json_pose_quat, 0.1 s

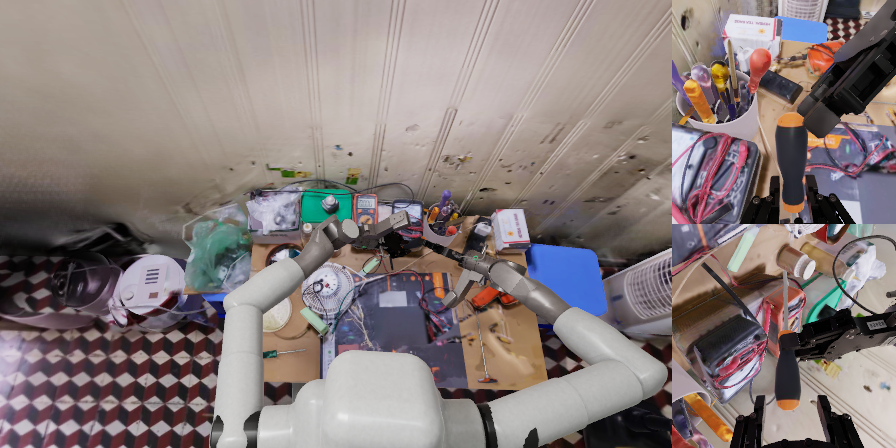R 485 -229 248, 59 61 -52, -3 66 75, 49. L 497 -173 201, 4 -79 -61, -99 -10 6, 24. Camera 34 53 1361, 43 -1 -90, -3 -100 -1
{"right": {"position": [0.485, -0.229, 0.248], "rotation": [0.289, 0.116, 0.864, 0.394], "gripper": 0.049}, "left": {"position": [0.497, -0.173, 0.201], "rotation": [0.317, 0.673, -0.591, 0.311], "gripper": 0.024}}

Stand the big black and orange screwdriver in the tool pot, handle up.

{"right": {"position": [0.501, -0.214, 0.231], "rotation": [0.288, 0.115, 0.865, 0.395]}, "left": {"rotation": [0.317, 0.673, -0.592, 0.311], "gripper": 0.000}}
